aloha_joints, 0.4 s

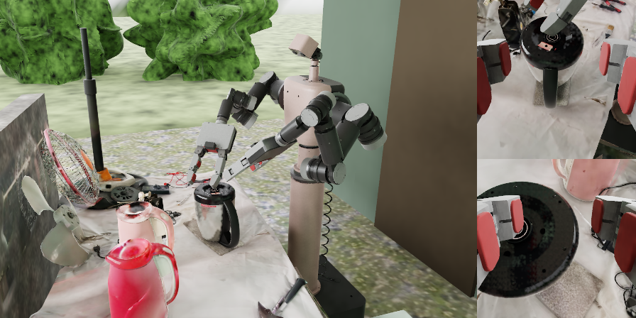R joints -39 117 -157 72 16 -74 -148, 539 118 242, 48 52 -71, 73 -68 -1, 83. L joints -142 -67 83 -106 -81 120 20, 438 279 337, 26 -72 -64, -94 -34 0, 106. Camera 959 1676 930, -33 -88 -34, -94 35 0
[-2.484, -1.163, 1.457, -1.847, -1.419, 2.100, 0.355, 1.00, -0.674, 2.046, -2.732, 1.265, 0.287, -1.298, -2.588, 0.78]

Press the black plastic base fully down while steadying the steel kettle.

[-2.478, -1.161, 1.457, -1.855, -1.419, 2.103, 0.355, 1.00, -0.631, 2.060, -2.706, 1.258, 0.315, -1.323, -2.595, 1.00]
